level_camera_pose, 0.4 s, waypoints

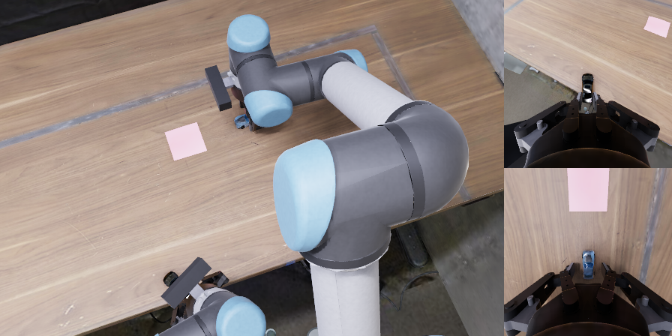R -6 1102 630, 0 100 0, -34 0 94, 55. L -121 1099 227, -37 87 33, 66 0 75, 23. Camera 1135, 0 91 41, 100 0 0
R499776408500600500466500594055 L470775307463587533566500575023

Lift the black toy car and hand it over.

R498776408500600500465500594058 L470773307463587533566500575000
